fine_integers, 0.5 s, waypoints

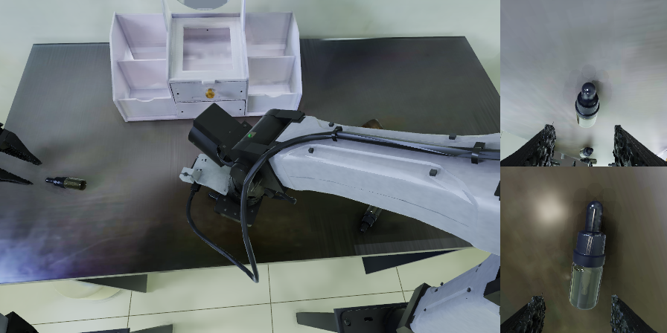R 231 -15 46, 6 15 -99, 91 -42 0, 45. L 318 371 57, -13 -54 -83, 97 -23 0, 41. Camera 54 -1 567, 44 -8 -90, -8 -100 5
23130,-1488,4586,-25616,-16455,-2054,4506,31752,37100,5740,21208,16766,-6426,4068

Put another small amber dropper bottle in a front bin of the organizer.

20971,-13065,7420,-21058,-25522,1969,4638,31754,37101,5725,21209,16766,-6422,4026
